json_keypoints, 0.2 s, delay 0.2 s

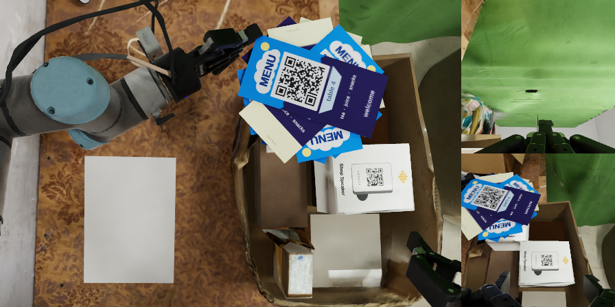R 379 -282 429, 49 1 -87, -3 -100 -2, 88. L 691 -56 313, 50 -87 0, 1 0 100, 1. Camera 444 1 859, 9 -4 -99, 0 -100 4
{"right": {"points": [320.1, -282.5, 533.5, 380.1, -227.9, 430.0, 377.1, -335.4, 427.4]}, "left": {"points": [630.7, 47.9, 313.4, 691.0, -55.9, 324.1, 690.8, -55.9, 302.6]}}

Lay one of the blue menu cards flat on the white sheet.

{"left": {"points": [613.2, 53.8, 355.6, 664.2, -54.7, 367.3, 664.7, -54.8, 347.0]}}
